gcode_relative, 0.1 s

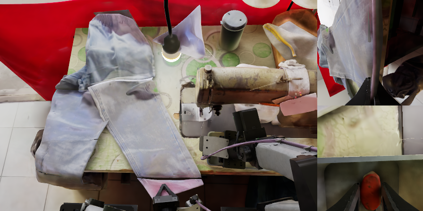R 204 -125 23, 21 34 -92, 98 -6 20, 23. L 85 42 39, 81 13 -58, -58 -2 -81, 2. Camera -2 3 859, 39 7 -92, 3 -100 -6

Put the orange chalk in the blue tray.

T1 G91 G1 X0.0 Y-0.3 Z-0.1 A0.0 B0.0 C0.0 S12.1
T2 G91 G1 X-0.2 Y-0.1 Z-1.3 A0.3 B-0.2 C0.0 S0.0
